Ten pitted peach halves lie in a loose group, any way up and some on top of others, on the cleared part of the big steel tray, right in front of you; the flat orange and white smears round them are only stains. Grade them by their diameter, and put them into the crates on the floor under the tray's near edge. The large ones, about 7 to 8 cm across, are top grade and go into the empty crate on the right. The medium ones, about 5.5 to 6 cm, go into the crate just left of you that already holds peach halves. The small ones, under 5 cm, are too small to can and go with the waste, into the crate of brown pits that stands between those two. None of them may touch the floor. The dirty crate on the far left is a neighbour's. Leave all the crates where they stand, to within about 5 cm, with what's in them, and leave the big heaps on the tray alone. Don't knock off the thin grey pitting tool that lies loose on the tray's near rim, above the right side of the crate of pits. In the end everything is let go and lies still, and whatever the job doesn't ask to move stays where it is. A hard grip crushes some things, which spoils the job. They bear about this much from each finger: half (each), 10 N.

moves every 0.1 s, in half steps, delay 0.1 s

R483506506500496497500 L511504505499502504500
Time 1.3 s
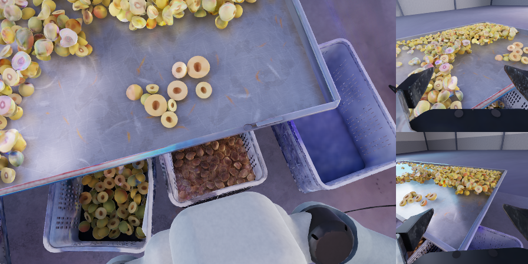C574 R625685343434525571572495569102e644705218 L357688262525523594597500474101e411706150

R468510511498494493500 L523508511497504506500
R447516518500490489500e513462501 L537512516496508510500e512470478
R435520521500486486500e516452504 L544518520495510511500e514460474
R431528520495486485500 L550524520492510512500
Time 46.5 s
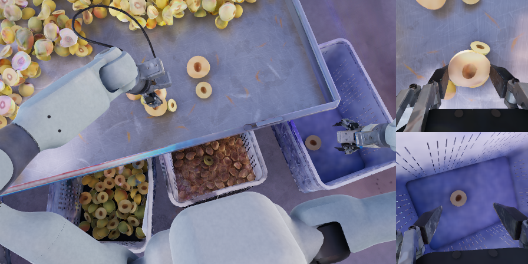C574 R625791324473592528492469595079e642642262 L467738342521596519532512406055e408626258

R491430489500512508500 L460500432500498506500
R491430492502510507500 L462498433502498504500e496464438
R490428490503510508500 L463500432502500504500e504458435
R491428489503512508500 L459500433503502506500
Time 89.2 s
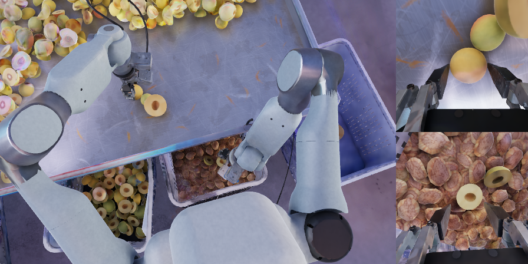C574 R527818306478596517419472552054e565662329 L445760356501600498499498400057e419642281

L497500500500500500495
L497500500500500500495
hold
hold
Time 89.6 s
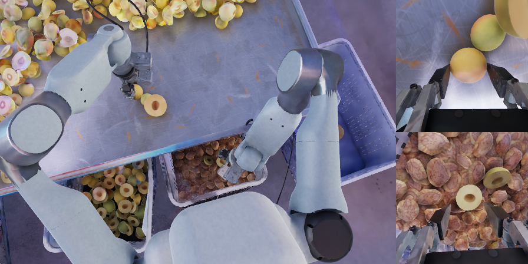C574 R526818306478596517419472552054e566660329 L445760356501600498499498400054e419641281

hold
R511454486 L499472499500500500508
R525410471 L499444499
R528386468500498500500e549392466 L499414504
R525384468e544384454 L503402503
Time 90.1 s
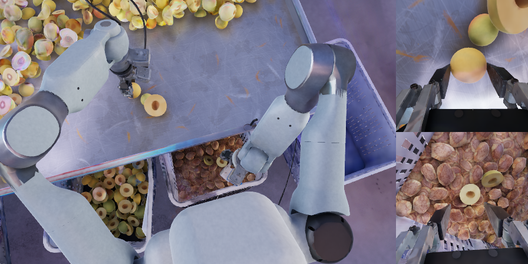C574 R530804301478596517418473551054e569651326 L444751355501600496499496400054e419638279

R511430483 L504434507e494480483
R503476494 L503474508e493498493
L506500500
L504502498
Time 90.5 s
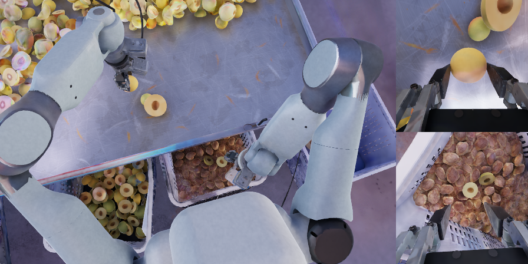C574 R531796299478596517418472550054e573640322 L444743356501600498499498400054e418634276

L504500501
L506500500
hold
hold
hold
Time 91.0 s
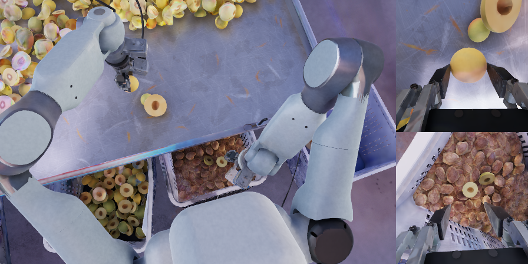C574 R531796299478596517418472551054e572639321 L444743356501600498499498400054e418634275

hold
R497490494499496499500 L494496483
R494480489497490497500 L486494468500498503500
R487468488496486496500 L479492450
R484460485497484494500 L473492436502500504500
R481456485498482496500 L466494429500498506500
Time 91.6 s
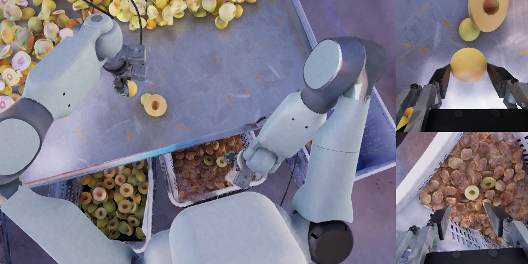C574 R530790296480597512414477545054e571633318 L442741348500600499500499400054e413631269

R481456482496482496500 L470494427500498506500
R481456485497482494500e516462471 L470494427
R480456486498482496500e526470475 L470494427500498506500
R477456484497484497500 L469494429500498506500
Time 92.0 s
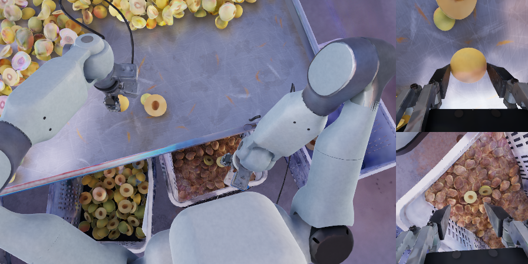C574 R528782292484598506408482535054e570624312 L437739334497600500502500400054e407626257

R478456482497484497500 L473494427
R480456484498484496500e519474474 L470494427500500503500
R483456483497482494500e528480480 L471494429502500504500
R478456482496482496500 L473494427
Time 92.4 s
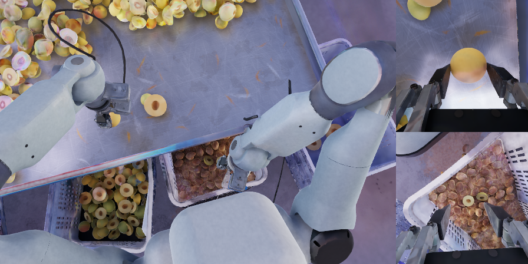C574 R526773287488599501404488525054e573618306 L432737321495600502501502400054e401624244

R477456486497484497500 L474496426
R478456488497484497500 L474496426499502501500
R480456489498484496500e519488485 L477496426499504501500
R477456492498484496500e522496491 L480494426499506499500
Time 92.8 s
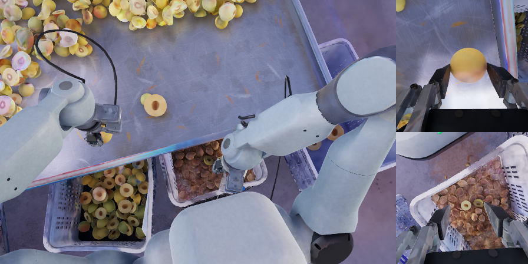C574 R524764283492600496401493514054e575613301 L427735307494600502499502400054e395624229

R471456489497486497500 L480496426497508497500
R472456492497488497532 L478496427498508496500
R472458495497486497532 L481496427498508496500
R469458504497490497522e506500497 L484496427497510494500e487524413
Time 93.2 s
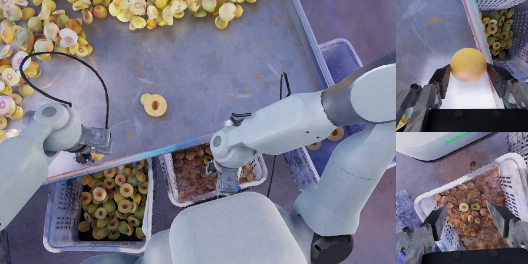C574 R520755280496600492400496505079e577612299 L423733293496600502493502400054e391629213

R466460506500494497507e507504504 L485496425497512494500e492526412
R461464509499498499500 L483498425497512494500
R462466514 L485502425497512492500
R461470524499502501500 L484508430497512492500e511522416
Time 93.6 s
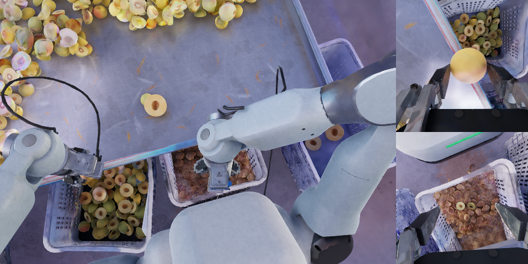C574 R514748282499600490400499502085e577611299 L420732279501600501483501401054e389634196

R461472526500506500500e496510513 L484514432498514493500e529492426
R461480532500510500500e495516520 L479528433494512497500
R458486532500512503500 L481540438494512497500
R461488538501516501500 L483552448494512500500e526472478
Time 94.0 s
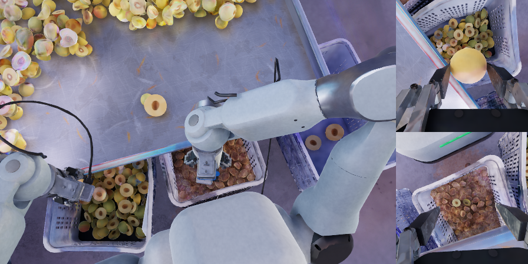C574 R507744287498599490400499509085e576613301 L417737267504600499472500404054e392636184

R464490538501516501500 L485560455496510502500e522468494
R464492540501514501500e495522523 L485568461493508504500
R467496540501514501500e498526528 L489572468493508504500
R463496539502516504500 L492572476494508503500
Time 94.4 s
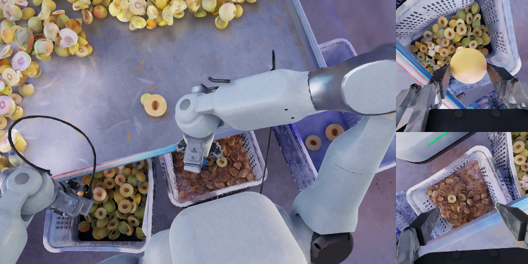C574 R500742295497600491402498519085e574615303 L413749262500600498465498406054e393635183

R466496539502516504500 L494574478494506503500
R467498540503514503500 L492574479494506503500
R467500540501512501500e489524523 L494574480494506503500
R467500540501510501500e491528527 L492574482493504504500
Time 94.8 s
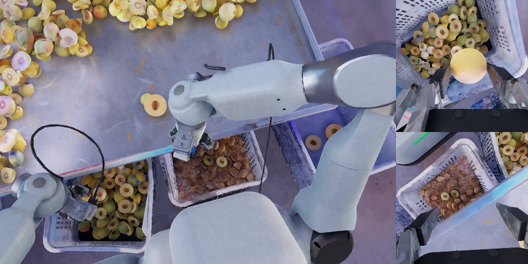C574 R494741302494600493404497529085e572618306 L410763260496600496460495409054e388641188

R464498540503510503500 L492576482493504504500
R466498542503508503500 L490574485496506504500
R467500540503506503500 L490572488497506506500e475552523
R468500539503504503500e491526521 L490572485494504506500
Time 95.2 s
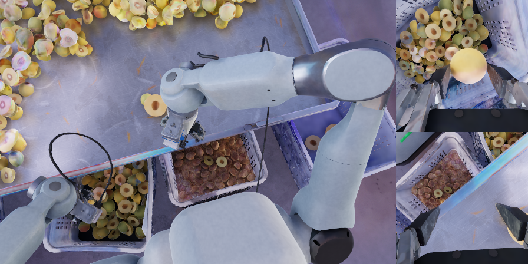C574 R488741310492600494406494534085e569622310 L408777258490599494456491411054e382652193

R470500540503504503500e492532526 L491572486496506504500
R466500539503502503500 L488570492497506506500
R466502542504500504500 L488570489494504506500
R466502539 L490572490496504504500
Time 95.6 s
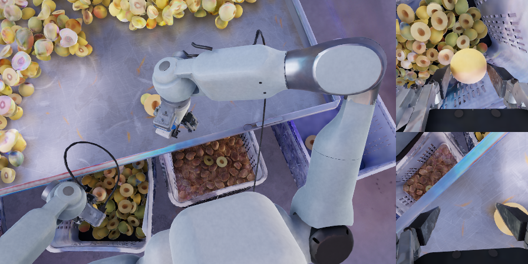C574 R482741318490599497407492535085e567626314 L406792256486599492452486413054e379668194

R467502540503500503500e486530520 L488572492497506506500e502594483
R469502542506496503500e486534523 L487570488497506506500
R467504538504494504500 L491574483496504504500
R467504538504492504500 L488574483494502503500e518590476
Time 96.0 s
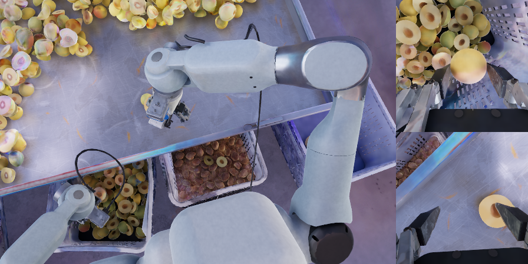C574 R476741326488599500406489532085e564630317 L402805257480598494449484415054e379686191

R467504540506492503500 L490576482e522584474
R470504538504492501500e483532517 L484566490
R475504532504492501500e489536520 L484554493
R476504522503494503500 L490546490
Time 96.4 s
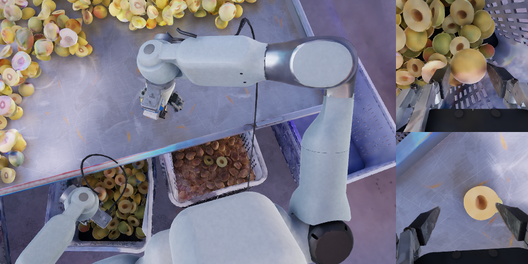C574 R471742334487599503404487525085e560634319 L400818256480598492449483416054e383699188

R486502512 L497530489
R488502510501496501500 L496524490
R488502510e497520511 L496526493
R488502513501496501500e497524511 L497526489
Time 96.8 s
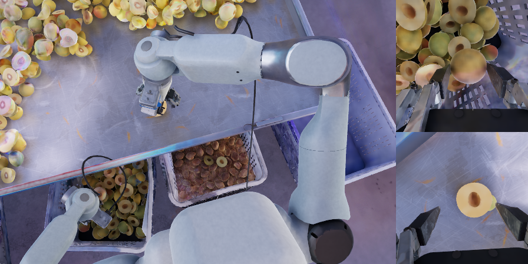C574 R469743337487599504403486522085e559637320 L399823255480598492449483416054e384704187

R489502509 L498522490
R492500509 L497518492
R492500509501498501500 L500518492
R490502507 L500518492
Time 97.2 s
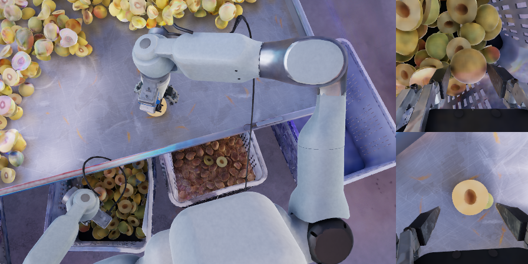C574 R468743339486599504403486521085e559639321 L398826255480598492449483416054e385706187

R492502506 L500518492
R492502506500498500500e499516507 L500514492
R494502503e500516508 L500510492
R493502499 L501506493
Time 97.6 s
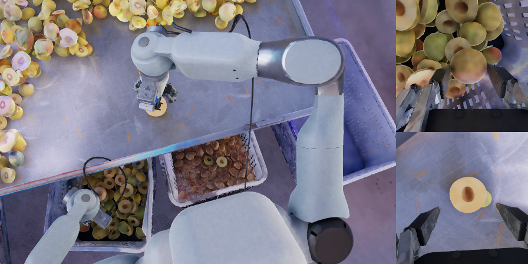C574 R467743339486599504403486520085e558640322 L398828255480598492449483416054e385707187

L501504493
L501504493
L503504491
L503504494
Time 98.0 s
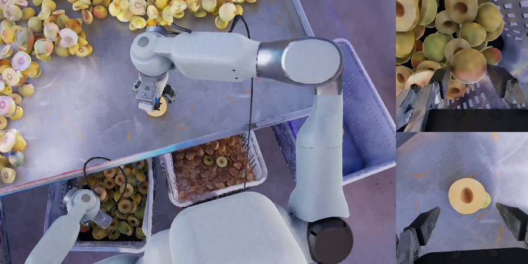C574 R467743339486599504403486520085e558641322 L398828254480598492449483416054e385707187

L500502497
hold
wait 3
L500506500
L500510500
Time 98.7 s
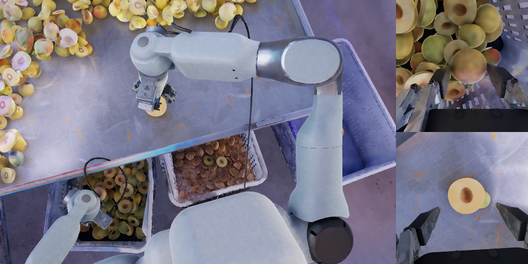C574 R467743340486599504403485520085e558641322 L398829254480598491449482416054e386708187

L501512499
L500512500
L501514501
L501510501
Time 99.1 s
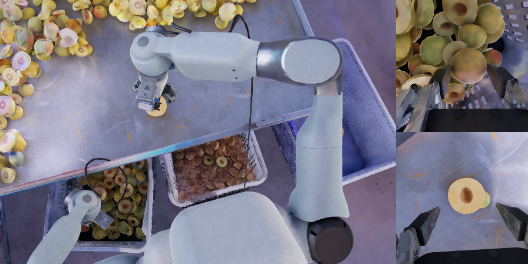C574 R467743340486599504403485520085e558641322 L398831254480598491449482416054e386709187

L503510500
L500510500
L503512500
L500500500
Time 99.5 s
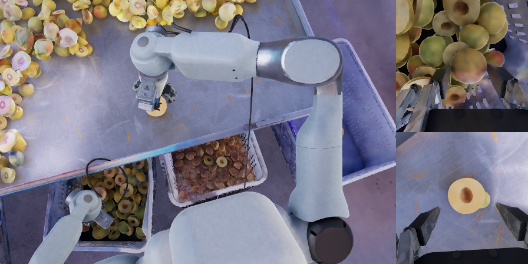C574 R467743340486599504403485520085e558641322 L398833255480598492449482416054e387711187

L500500500
hold
hold
R499524499 L500500500500500500514
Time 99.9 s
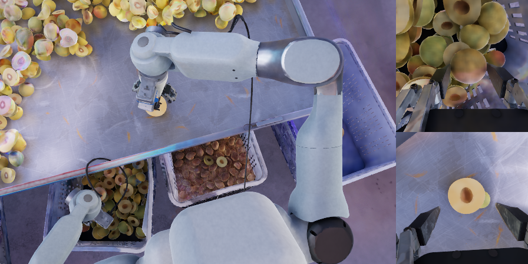C574 R467743340486599504403485520085e558642323 L398833255480598491449482416054e387711187

R496548499 L500498500500500500513
R496564496 L503488500500500500509
R496564496 L504480501
R499552499499500499495e496544516 L507456504
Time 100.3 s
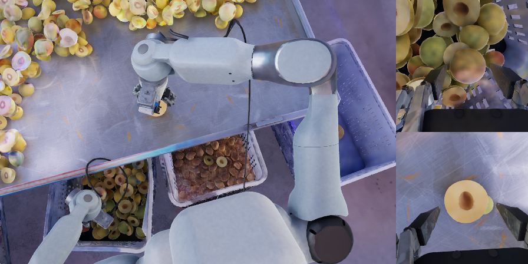C574 R465753339485599504403485520085e556647324 L399831254481598491449482416066e386709187

R500540500500500500495e502544516 L510438507
R496524496499502501495 L509434514
R497516497500500500495 L512440511
R499508499500500500495 L504462510
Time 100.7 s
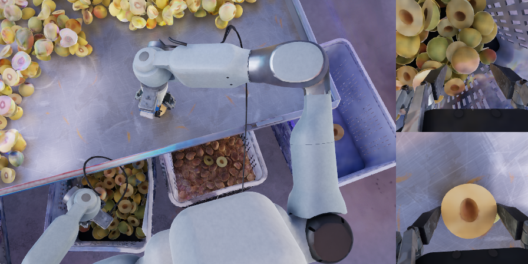C574 R465759340486599504403485520080e556652326 L401820254481598490449481416066e384703188

R499504499500500500495e503512503 L500484508
R500502500500500500495e503510503 L500494506
R500500497499500501495 L499494504
R501500501500502500495 L497496506
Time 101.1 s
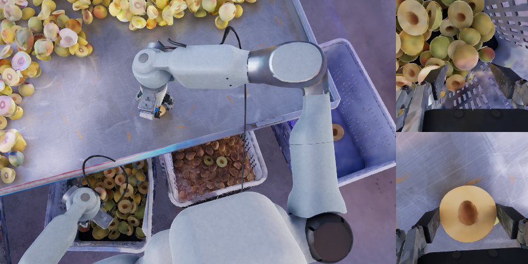C574 R465760339486599504403485519075e556654327 L401819254481598490449482416066e383701188

R500500500500502500495 L497496506
R500500500500500500495 L497496506
R500478500500500500508 L507458507501498499500
R500456500 L516422507503496497500
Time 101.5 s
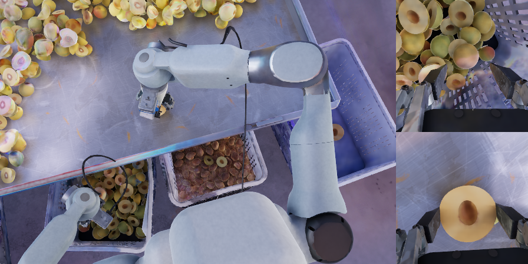C574 R465759339486599504403486520074e556652326 L402816254482598490450482415066e382696189

R496432502 L517396514504494496500
R497422503 L522392512504492490500
R497448503 L509434514504498496500
R496480504 L496478504
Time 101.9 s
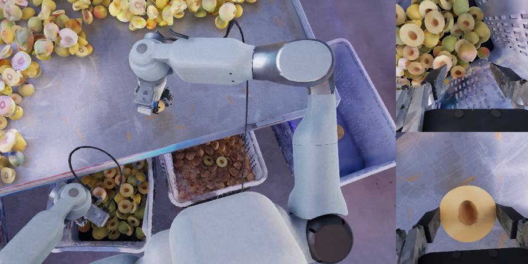C574 R465747339486599504403485520074e557648325 L404797257486599493453487413066e378679192

R500498500 L506502494
hold
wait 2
R518498504499504499500 L504492498499498499495
R536494506497506497500 L508484500500498497495
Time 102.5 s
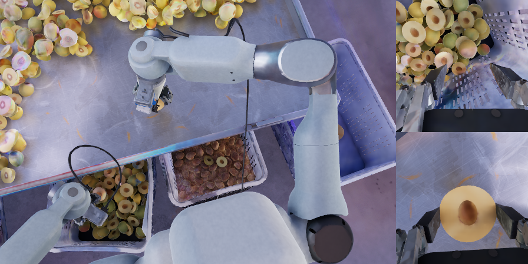C574 R466746339486599504403486521074e560647325 L406797256487599491453486413065e378675193

R555492511496510496500 L510472507501496499495
R565490513496514493500 L512464508500496497495
R571490512496516493500 L514462511501496496495
R570490511494514494500 L510460512503496497500
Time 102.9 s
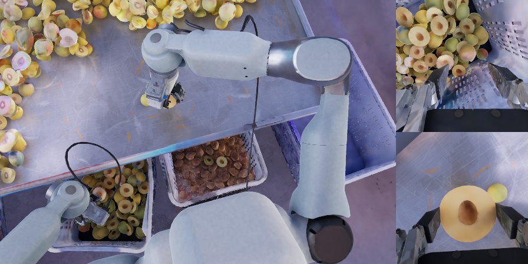C574 R478745341490600501405490530074e567645324 L408791256490599491456487411058e378669194

R571492512496514493500e539472485 L514462511503496497500
R570492514496514493500e534466482 L513462510503498497500
R571488515496514493500 L514462508501498496500
R574490515496514493500 L511464505500496497500
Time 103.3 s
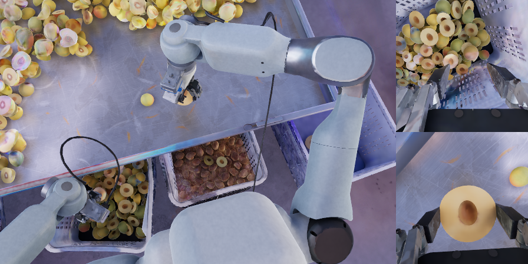C574 R492743344495600497408496540074e575641322 L412783258493599492458490410057e379661196

R571490512496514493500 L513466504500496497500
R570490511496514493500e529468478 L513464507501496496500e509462503
R571490512496514493500e525462477 L513462507501496496500e510462501
R575490517497514492500 L512462508500496497500
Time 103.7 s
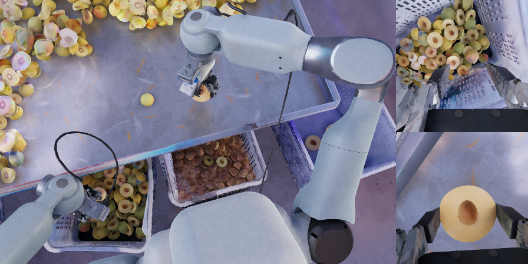C574 R506741346499600494412502548074e583638319 L415776258497600491461491408057e380655195

R574492515496514493500 L514462508500496497500
R570492511494514494500 L513462512503496497500
R570490508494514494500e523470475 L512462511503496497500
R571488510497514494500e518462470 L513462510503496497500
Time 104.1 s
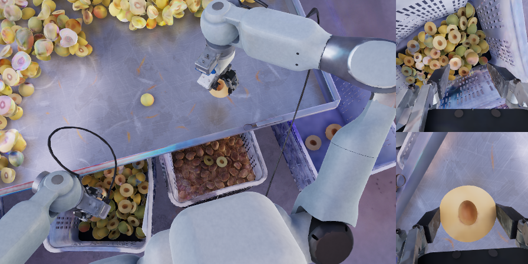C574 R520739347502599489418508557074e589635315 L418769259500600491464491407057e382651194

R575488514500516494500 L513462510503496497500
R574490504497516497500 L513462510503496497500
R572492497499518499500 L513462512501496499500
R571490495500518500500e536472462 L513462512500496497500e510474501
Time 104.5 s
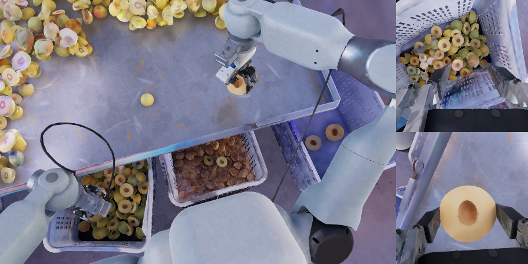C574 R535737349503599487425511566074e596631310 L422762260503599491468492406057e384646193

R571490493500518500500e533466457 L514462514501496496500e513468501
R575490494501518499500 L509462514503496497500
R573492490501520501500 L512464517
R570492487503520503500 L512464520503496497500
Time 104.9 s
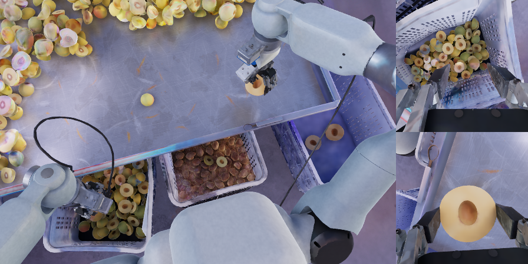C574 R549735347501599487435510575074e606627301 L425755262507599491470493405057e386642193

R569490483503520506500e555486442 L513464521501494496500e510474507
R567490479503520506500e552484436 L510464524503494497500e513466512
R570490478506520506500 L508468527501496499500
R569492477506522506500 L509470528501496499500
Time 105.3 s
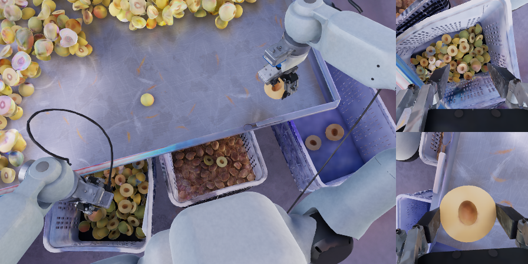C574 R563734343495599490446506584074e618627289 L429748265511599491474494404057e387639194

R564490476506522508500e560508425 L509472531501494499500
R564490476506522508500e556508421 L511472532501494499500e513466524
R567490476507522507500 L508476535501494499500e515460531
R566492474507522507500 L505480538501496499500
